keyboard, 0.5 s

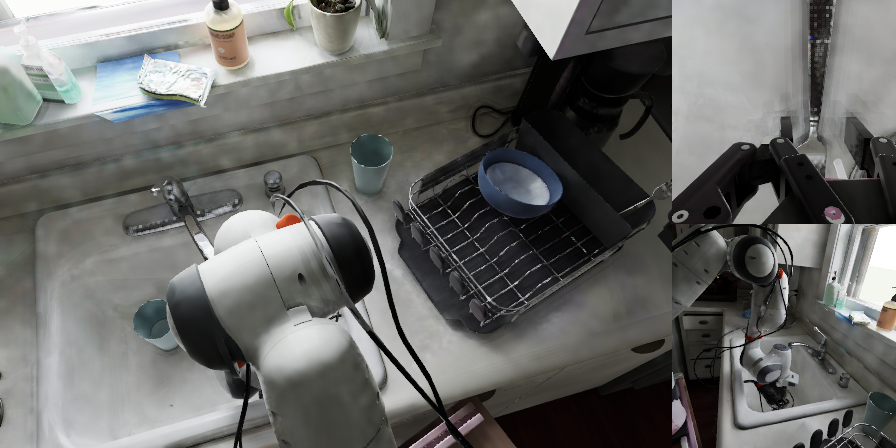R -157 1163 362, -3 100 5, -82 0 -57, 44. Camera 993, 0 87 49, 100 0 0

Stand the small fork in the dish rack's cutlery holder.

> x44
